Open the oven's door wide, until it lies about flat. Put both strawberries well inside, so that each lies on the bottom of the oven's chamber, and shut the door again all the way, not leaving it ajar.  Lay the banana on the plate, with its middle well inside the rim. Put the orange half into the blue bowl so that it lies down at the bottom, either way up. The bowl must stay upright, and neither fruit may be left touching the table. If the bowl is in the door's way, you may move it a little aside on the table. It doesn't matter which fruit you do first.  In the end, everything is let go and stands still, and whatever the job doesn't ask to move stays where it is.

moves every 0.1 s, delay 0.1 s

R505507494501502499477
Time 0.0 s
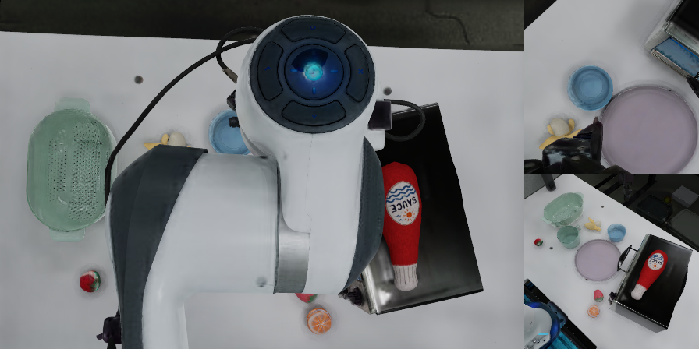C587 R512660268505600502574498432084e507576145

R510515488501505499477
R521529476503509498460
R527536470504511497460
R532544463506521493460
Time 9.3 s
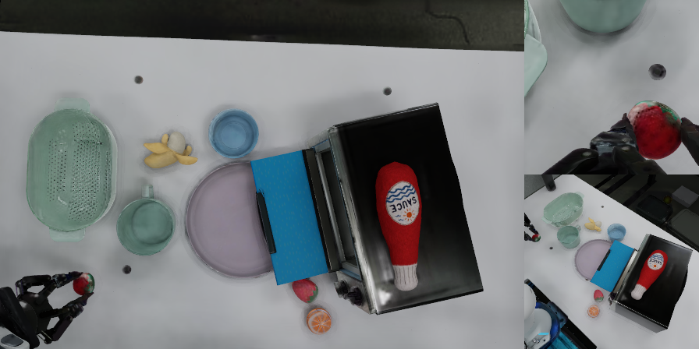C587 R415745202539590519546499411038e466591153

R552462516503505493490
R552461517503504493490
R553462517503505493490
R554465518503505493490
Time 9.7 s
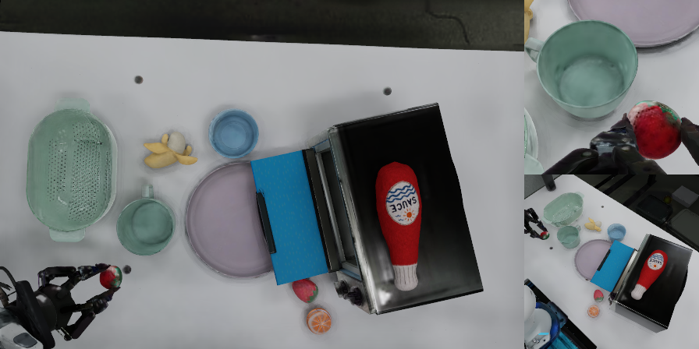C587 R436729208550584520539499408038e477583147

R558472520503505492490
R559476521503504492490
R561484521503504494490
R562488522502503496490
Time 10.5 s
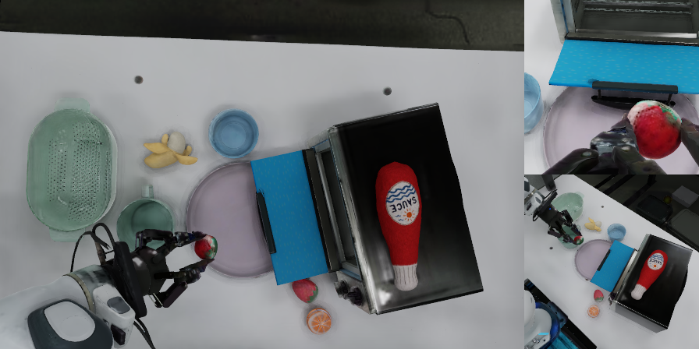C587 R487715225566573517527498404038e493577141

R562509525502502496490
R560512525501502496490
R559517527501502497490
R558518528501502497490
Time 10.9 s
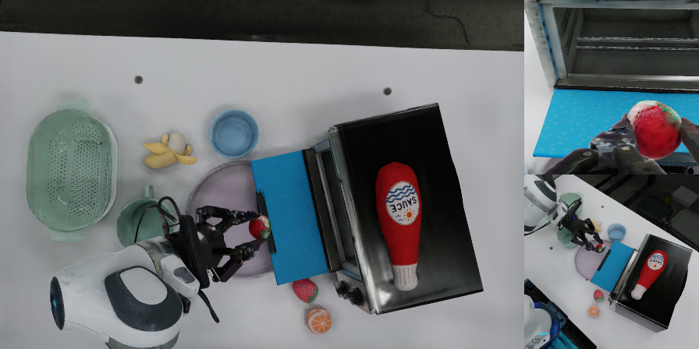C587 R513719235571568516523499403037e496578147

R557523528501501497490
R555526529501501498490
R553530531
R553530531501501499490
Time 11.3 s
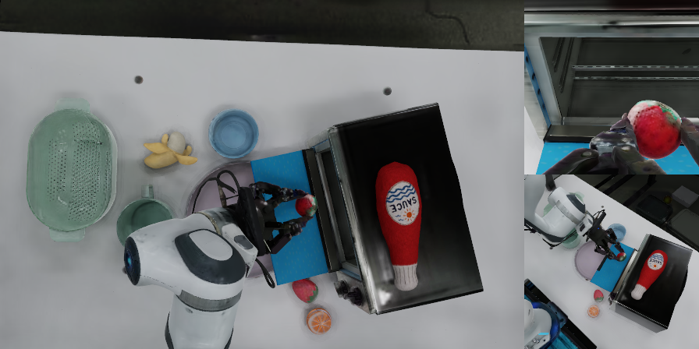C587 R537728245574566515521499402037e496583160

R549533527
R546536522
R537532515
R532526510
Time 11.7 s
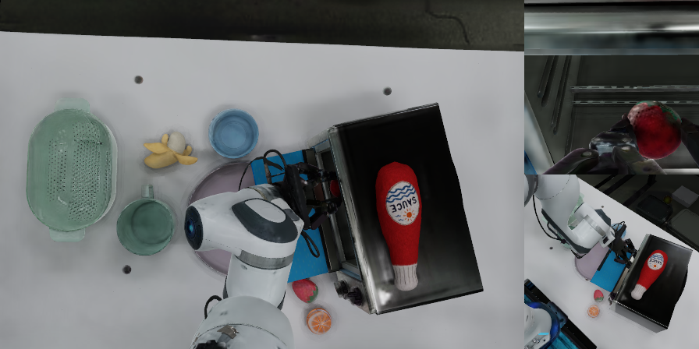C587 R557741254575565514520499402037e497592175

R519518507
R513513505
R506506504
R503503502
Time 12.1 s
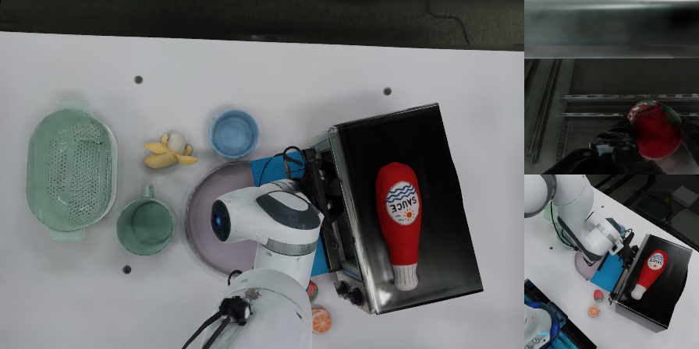C587 R565748256575565515520499402037e498598182

R501501501500500499523
R500501501500500499523
R500501501500500500523
R499501501500500500517
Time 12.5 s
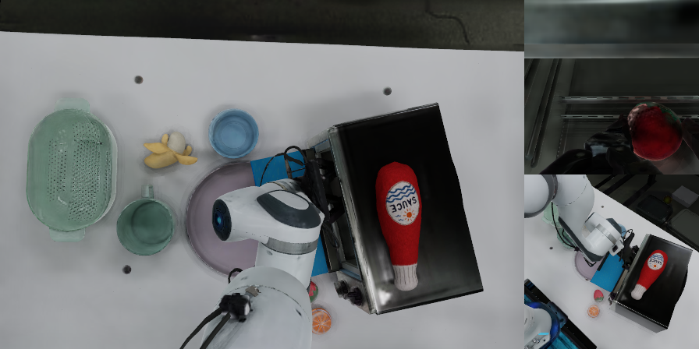C587 R565748256575564515520499402048e498599182

R500501501500500500509
hold
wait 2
R492494499
R484486497
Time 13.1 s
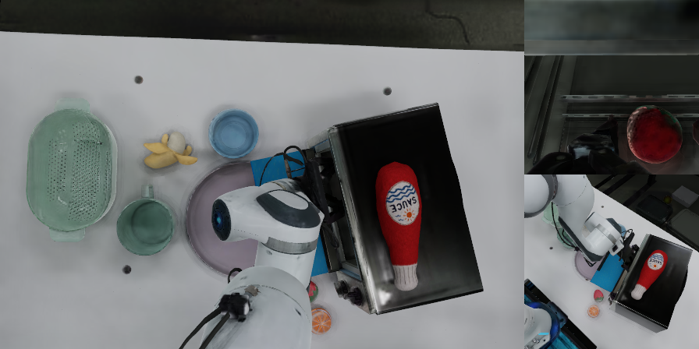C587 R565748256575564515520499402061e498598181

R470473492
R462465487
R459465475495491505508
R460468464491482511508
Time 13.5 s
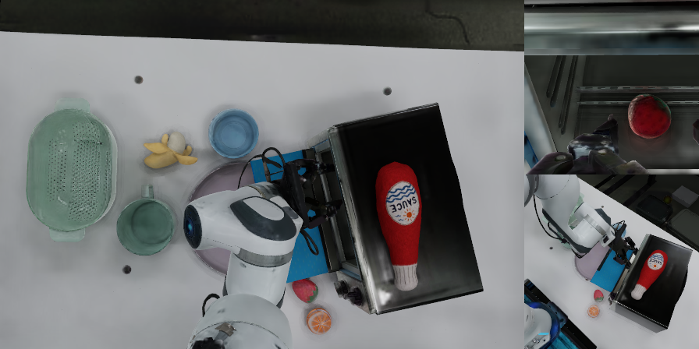C587 R552738254574565516523498403062e498590171

R469473453489477516515
R474475453488475516508
R479484450482471511508
R482489446477468506500
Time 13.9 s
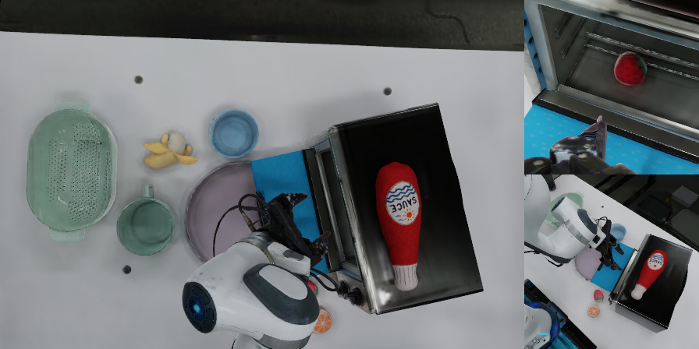C587 R538727237553581526555490417078e508576143

R486493437474466504500
R486495428472463505500e530504418
R488501422469459506500e533510422
R485508421467455507500e534514431
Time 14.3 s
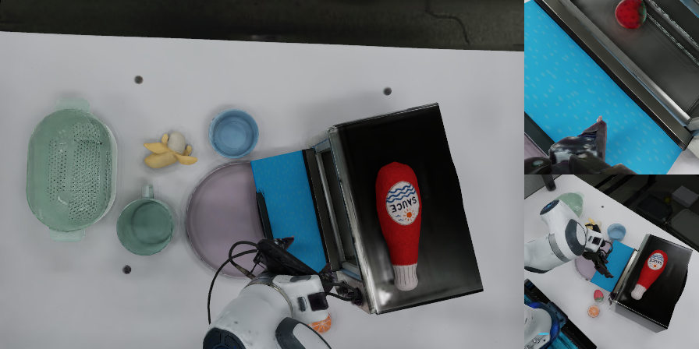C587 R534725218541589519582473450078e516575121

R485521434466453503500e522507475
R484531447466452499500e508500514
R488541466474462496500
R495542488484476495500
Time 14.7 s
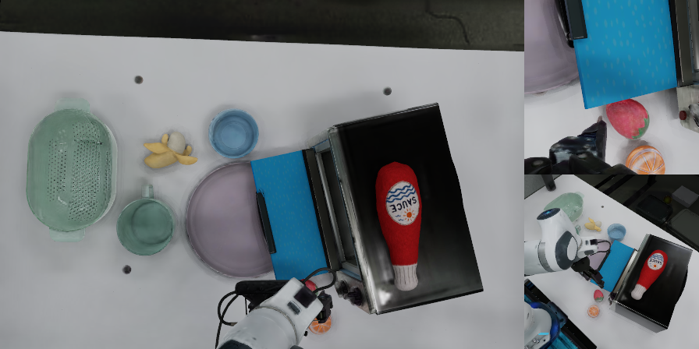C587 R530733196535594502593465513078e521576114

R503532502495489497500
R506521502
R504508501
R501503499
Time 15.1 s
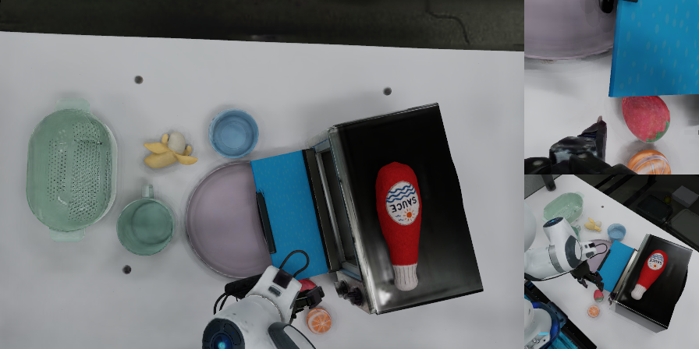C587 R530745195538592499588464530078e514575135

hold
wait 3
R503507500
R507515499
R511526499
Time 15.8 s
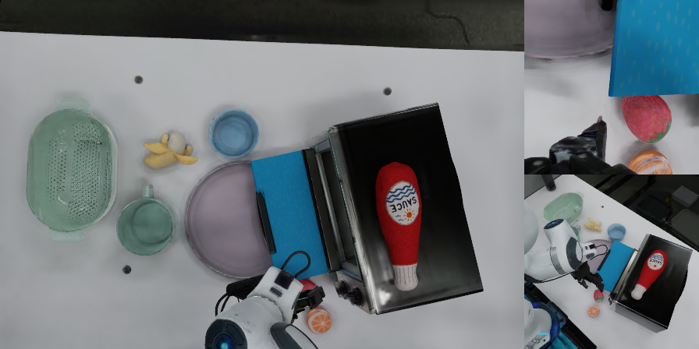C587 R531747194538592499588464530078e512576138

R512529501
R510524502
R507517502
R504507502500500500460
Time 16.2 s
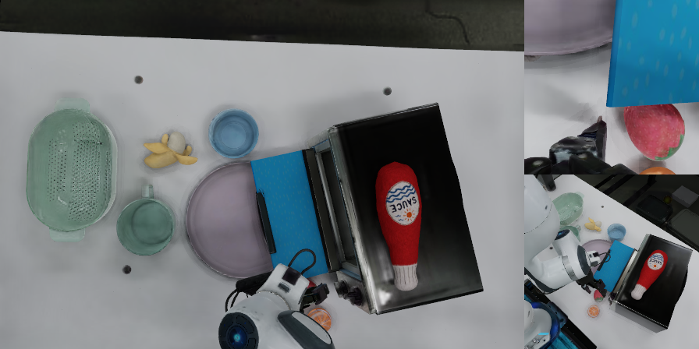C587 R535756194538592499588464530078e506580154

R501502500500500500460
R500499500500500500460
R500500500500500500460
R500500499499500500460
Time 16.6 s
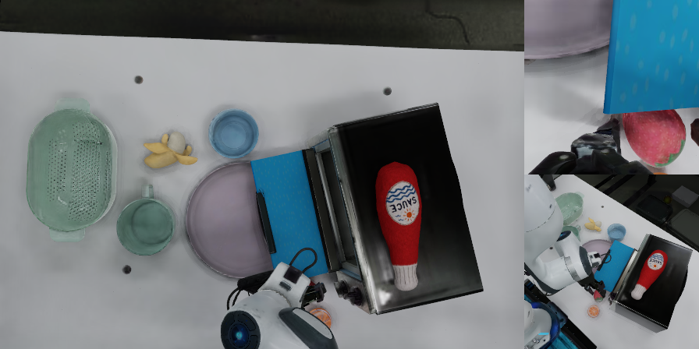C587 R535757194538592499588464530054e505581156

R500500500500500500460
R500500500500500500460
R501500500500500500460
R501500500500500501460
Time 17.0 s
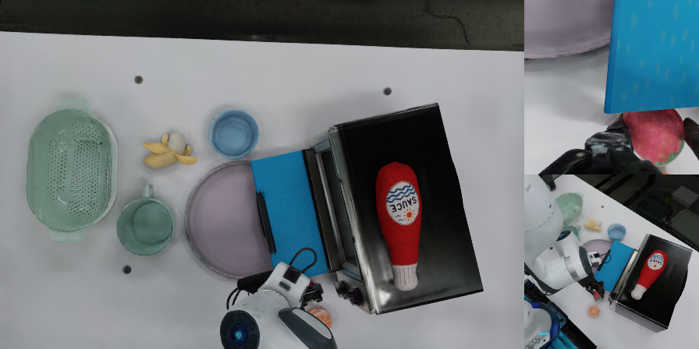C587 R535757194539592499588463530043e505581156

hold
hold
hold
hold
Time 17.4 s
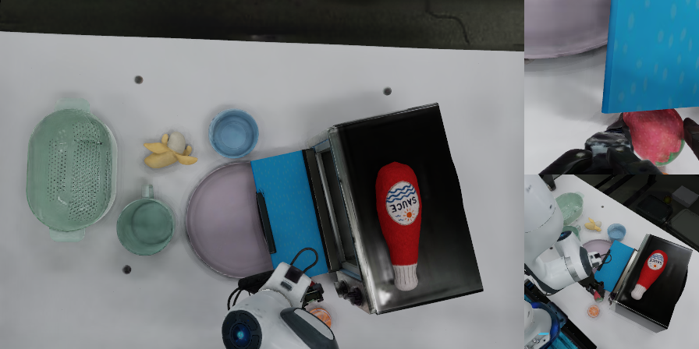C587 R535757194538593499589464529043e506580155

hold
R497490497
R494480494
R488461492
R484450493
R491440502507513503490
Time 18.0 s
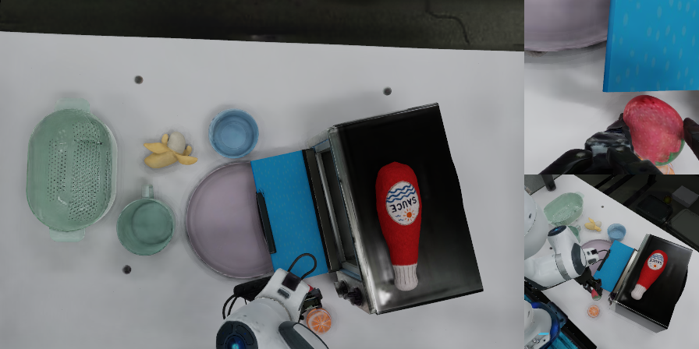C587 R532747193538593500589464529043e513577137

R501438509515527507490
R511447521519532508490
R510457525520532507490
R510479536521533502490
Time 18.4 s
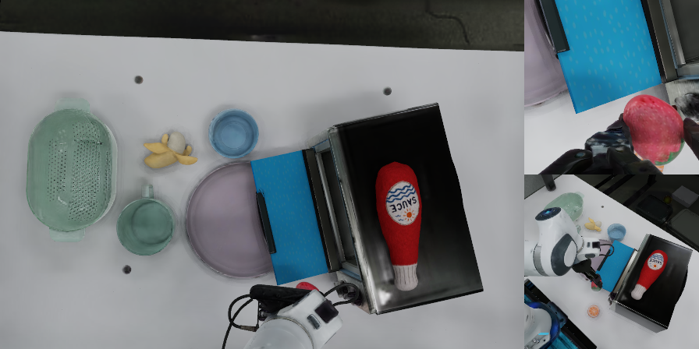C587 R533723200530595508595472486043e526580100

R512492541523534498490
R515509541522533495490
R518514542523533494490
R525520542522533489490e471487589
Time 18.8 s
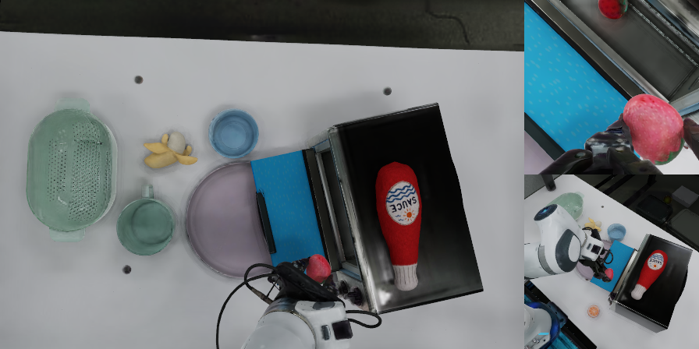C587 R538720214538590521577482439043e519577107

R529527542522534485490e471496604
R532535542523537481490e469507620
R535540544525540479490e465521629
R538547542523534482490e471532625
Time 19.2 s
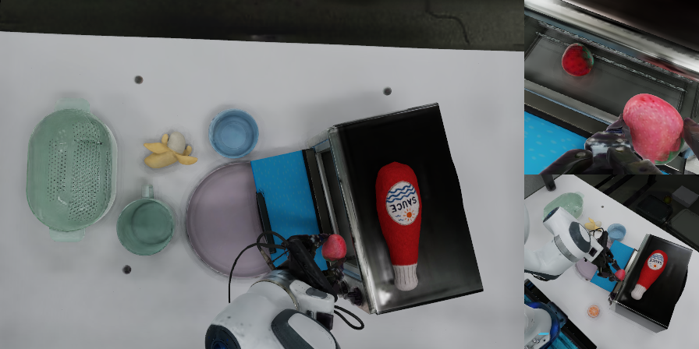C587 R549726223558579520549486414043e511576133

R542552540520528484490e476542617
R543549532514517489490e485542592
R538541521506506496490e497534560
R524520509
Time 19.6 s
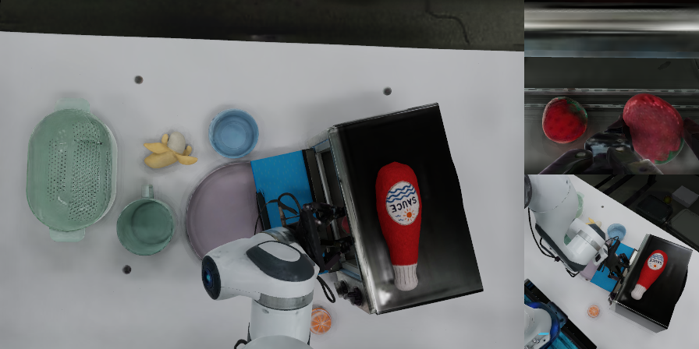C587 R564744234576564514520498402043e505587168

R514506504
R504505503
R500506503
R499503502500500500523
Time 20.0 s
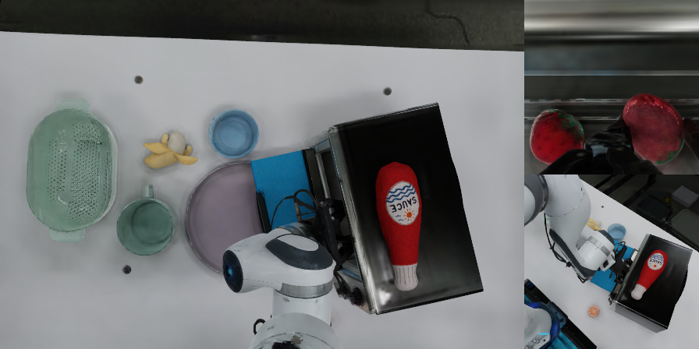C587 R570747235575565514520499402043e506590173

R498501501500500500523
R498501501500500500523
R499501501500500500517
R499501500500500500508
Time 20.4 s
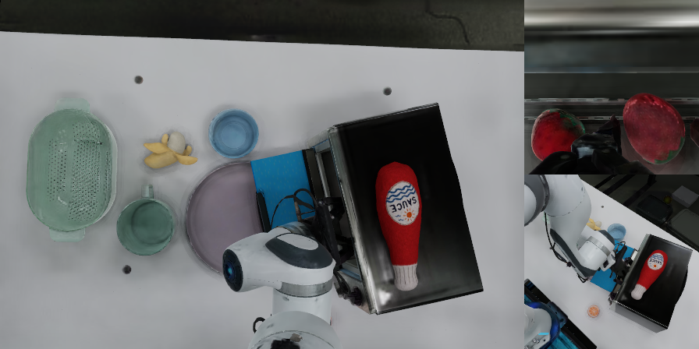C587 R569747236575565514520499402061e506591174

hold
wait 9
R491493499
R483486497
R468472493
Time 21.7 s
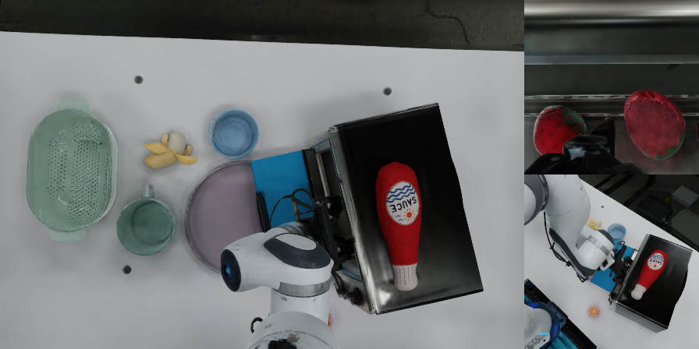C587 R567746236575565514520499402066e505590172

R460464488
R447469481500504499472
R440479475500509498472
R434487474499511497460
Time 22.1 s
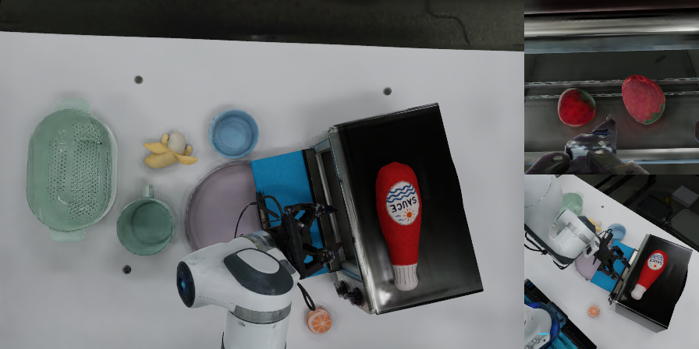C587 R549735231575565512516500401059e501582159

R434486477499511497460
R437484481500508498460
R438484484500506499464
R447493491500504500473
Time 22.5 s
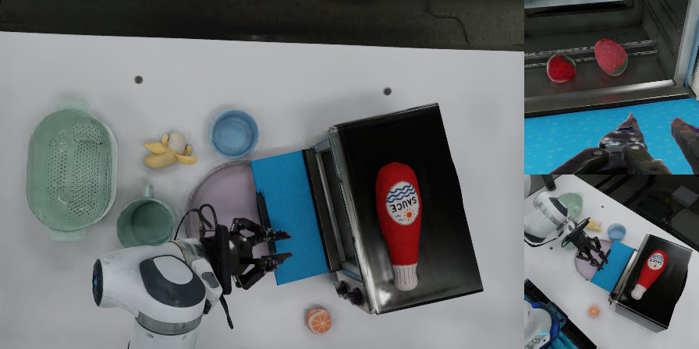C587 R521730222578562502503500400023e492582157

R455501497499504500482
R474526508499508498490
R484541514499512497500
R498546517499510498500
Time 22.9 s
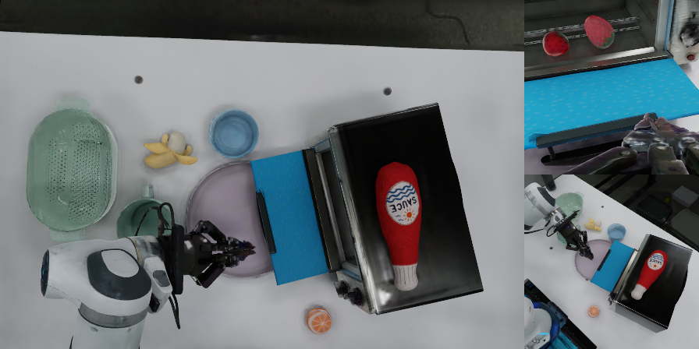C587 R505734221579562495494499400000e484587162

R506537515500507499500
R517522509501503500500e488515511
R523519508e489510505
R522510505
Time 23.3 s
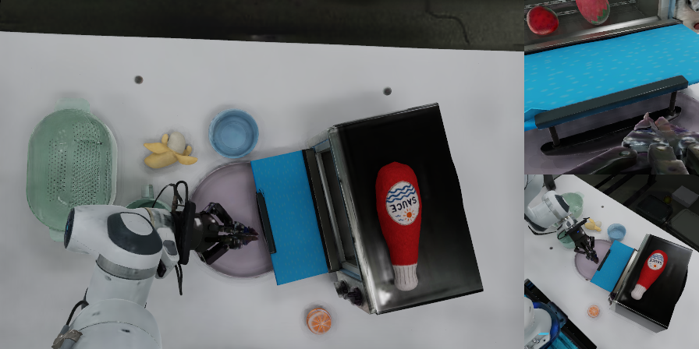C587 R509749226579560488485499401000e478599176

R519503504
R511498504
R504499502e498499498
hold
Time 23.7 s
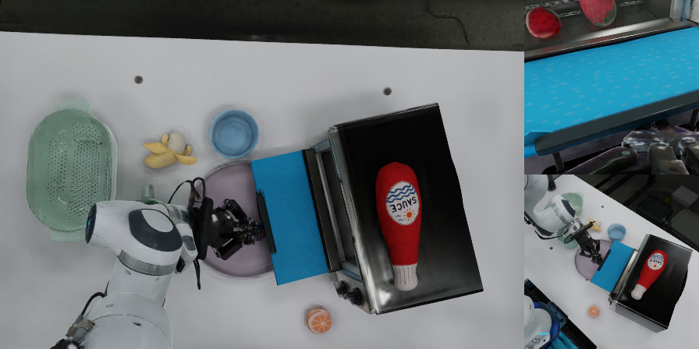C587 R515751228579560488485499401000e478600177

hold
hold
R502500500
hold
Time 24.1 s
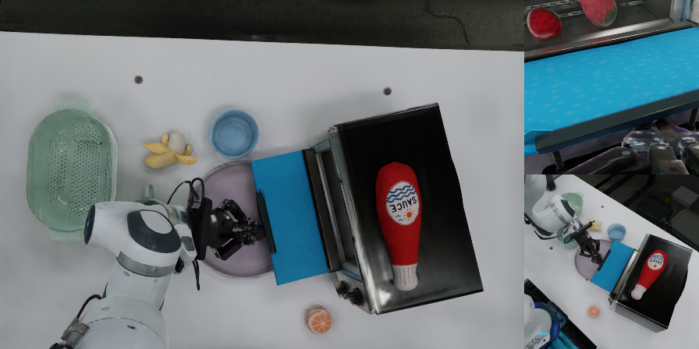C587 R515750228579560488485499401000e477600176

hold
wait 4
R501491500500498502500
R503482501501497505500
R507467501501495510500
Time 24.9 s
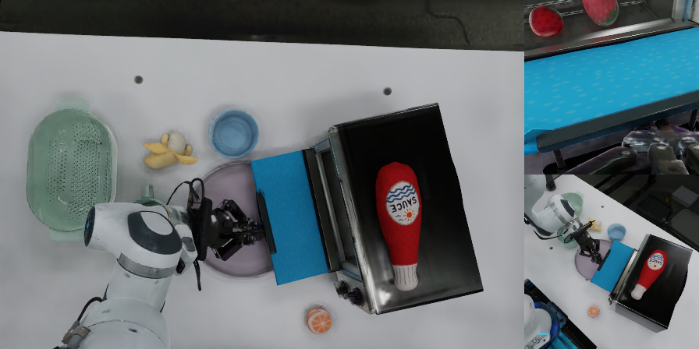C587 R514749228578562489487499401000e479597173

R513459501501493513500
R519457502501492515500
R522459502501492516500
R528464504500492516500
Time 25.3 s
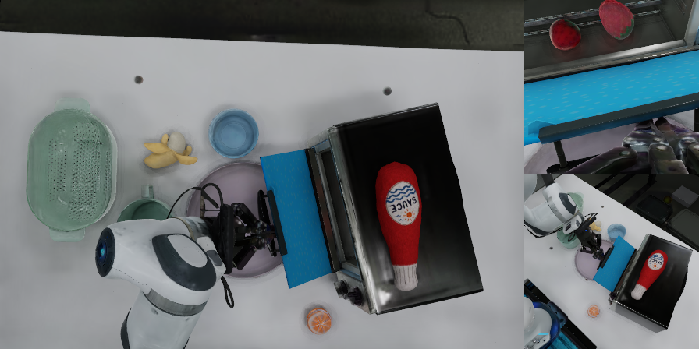C587 R519733229565576498497499400000e494582156

R532466506499492516500
R536473507498492515500
R537477507498492516500
R536484507498493514500
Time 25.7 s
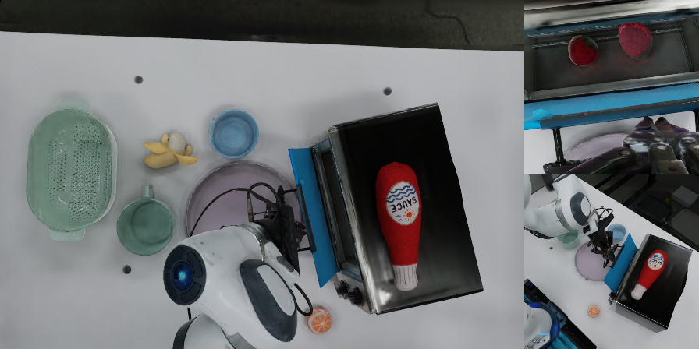C587 R532720232546589504510499400000e508575137

R534489507498493513500
R526495506498495509500
R520498506499496508500
R516500505499497505500
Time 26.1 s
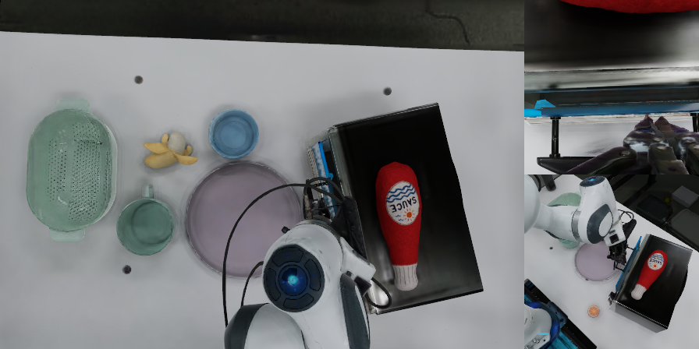C587 R544716234530595505519499402000e514574131

R514501505499498504500
R509500504
R503500502
R499497501
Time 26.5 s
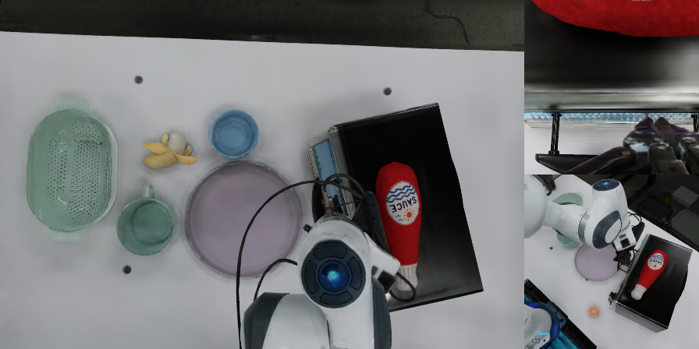C587 R548716235525597505521499402000e515575132

R496494500
R496495500
R499498499
hold
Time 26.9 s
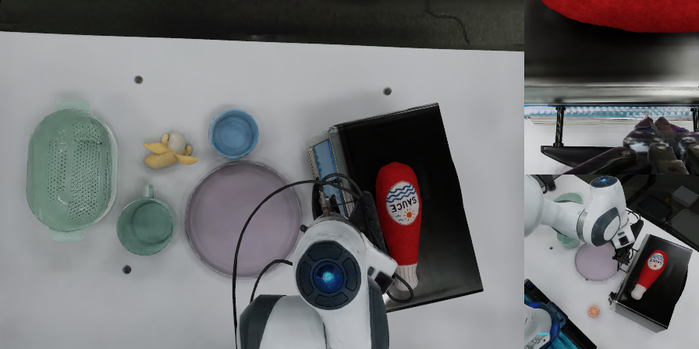C587 R547715235525597505521499402000e515574131

hold
hold
hold
hold
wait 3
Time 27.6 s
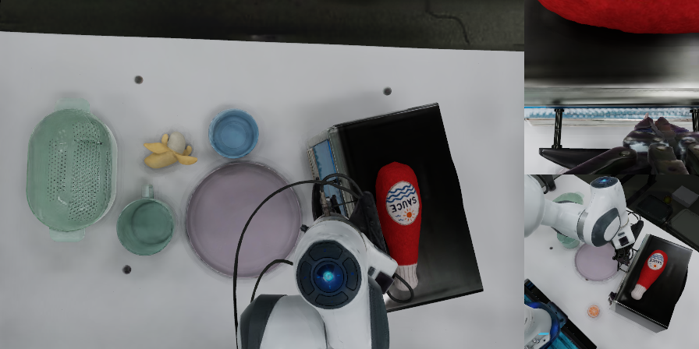C587 R547715235526597505521499402000e515574130

hold
R498490500
R495481499
R490472494499501500514
R487471489499501500507
R484481474496499499540
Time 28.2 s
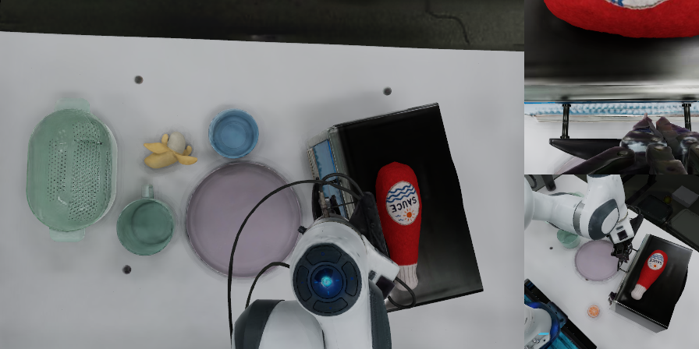C587 R545707234526597504520499402007e516574124

R482490460493498499540
R477507447490498499540
R475516446489498498540
R479531447488497497540
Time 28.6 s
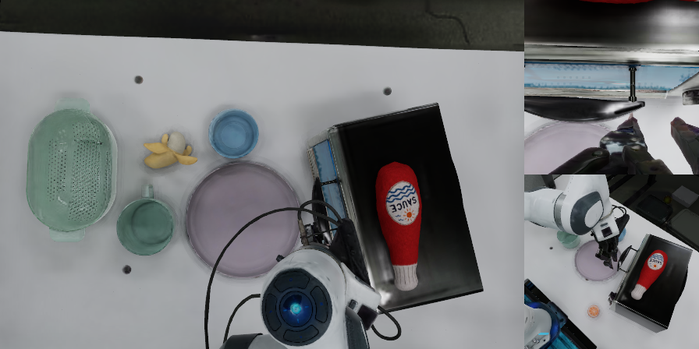C587 R537706217527596494523488403031e518575114

R484538451488497497540
R497544454491498498535
R504546457495499498527
R511546459498499499519
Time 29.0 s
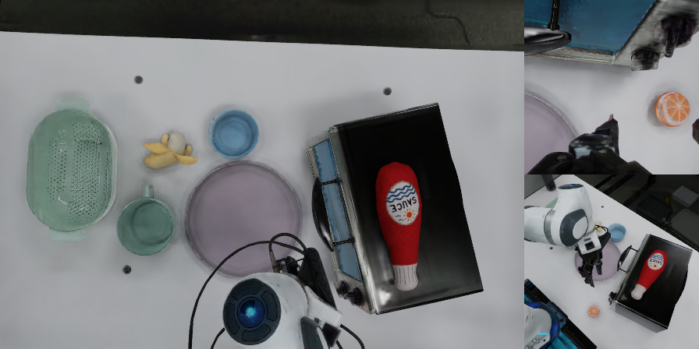C587 R533722197532593480525472407064e517575116

R513544459497499500511
R514538470
R512534478498499499500
R508525488
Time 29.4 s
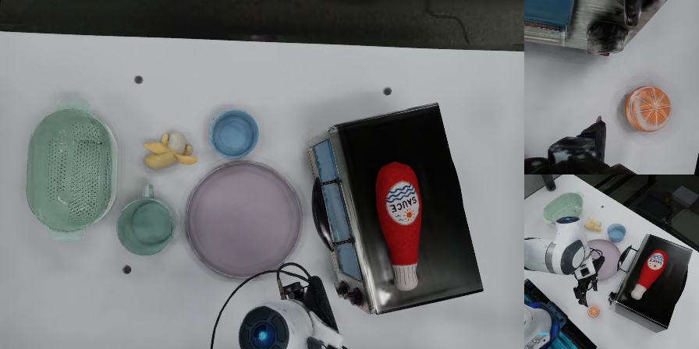C587 R538739182532592477526468409079e516574122

R506519493
R503507499
R502502499
hold
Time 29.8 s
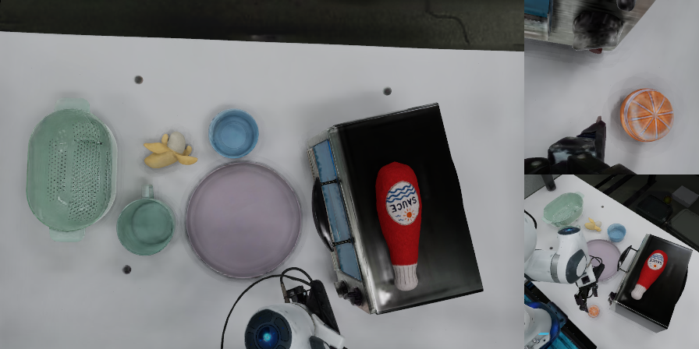C587 R540745179533591477526467409079e514575132

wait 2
R502507498
R505515496
R509525494
R511529495
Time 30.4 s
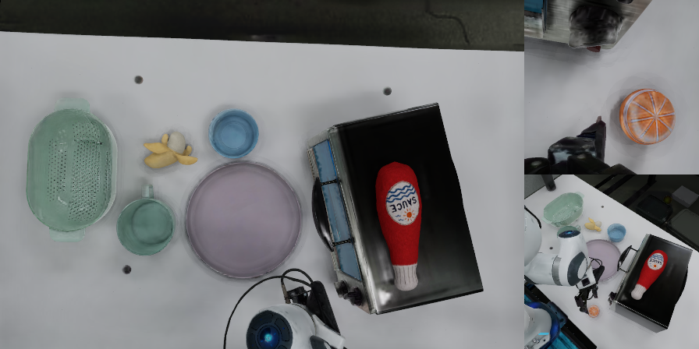C587 R541749178533591476526467409079e514575137

R510523497
R507517498
R503506500501501500460
R501502500501501500460
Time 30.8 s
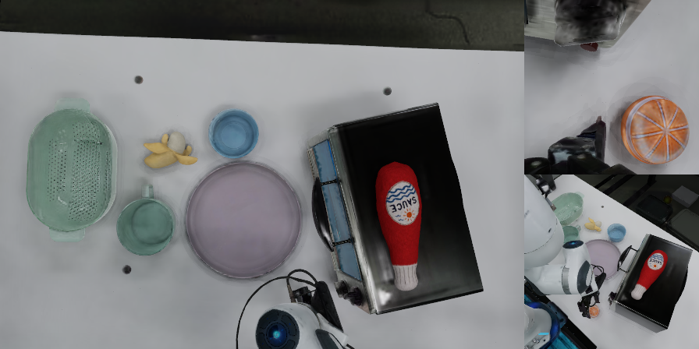C587 R544757176533591477526467409078e513579151

R500499500500500500460
R500499500500500500460
R500499500500500500460
R500500499500500500460
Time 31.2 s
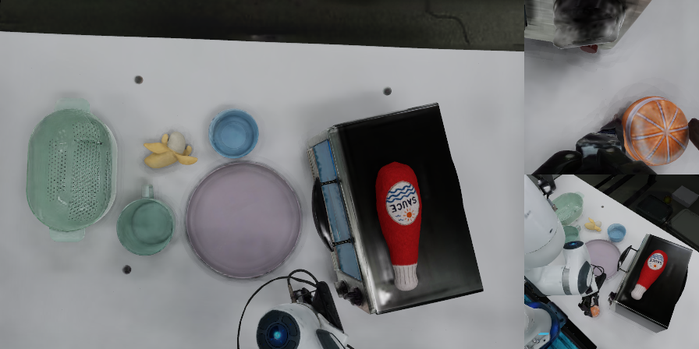C587 R544757176533591477526468409053e513579151

R500500499500500501460
R497490502500500501460
R494480504
R485465516501497501490
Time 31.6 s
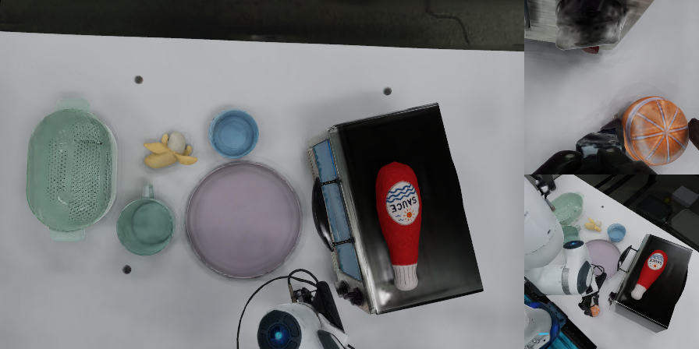C587 R544755177533592477526468409053e513578147

R479459526502495501490
R474458540503492502490
R473461546504490502490
R472468554505489503490
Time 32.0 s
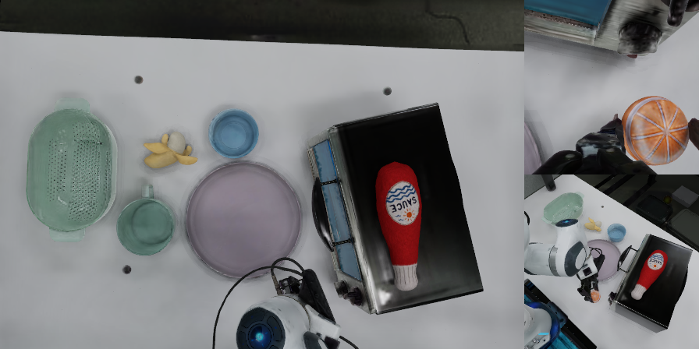C587 R535739191533593485535473410053e514574127

R472472555505489503490
R473481558504488504490
R473487560504487504490
R473496563505486505490
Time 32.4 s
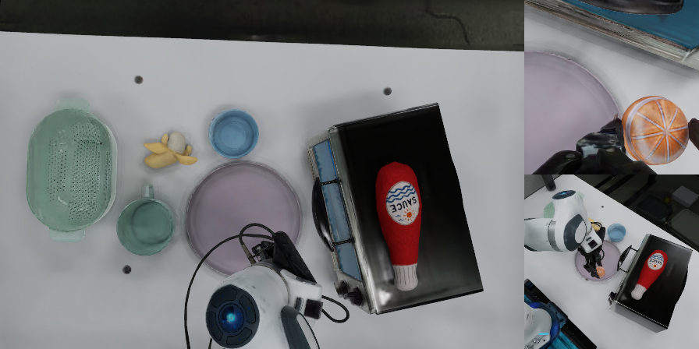C587 R524728215530595498552482416053e513574127

R474500564507485506490
R475505563506487506490
R475509563504489504490
R473512565502493503490
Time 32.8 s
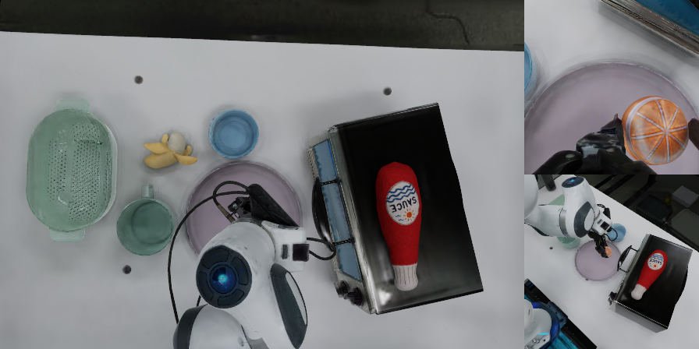C587 R513728241522597512569494427053e507576142

R473514566502496502490
R474515563501496502490
R475516562501496501490
R479515553
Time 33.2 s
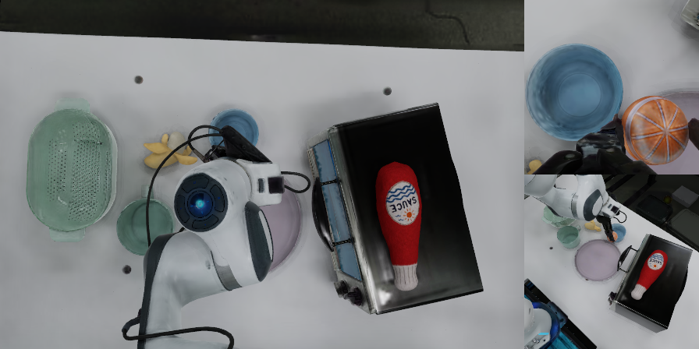C587 R502734267518597517574498433053e496584162

R483514545500498501490
R488509530
R492506521
R496503508
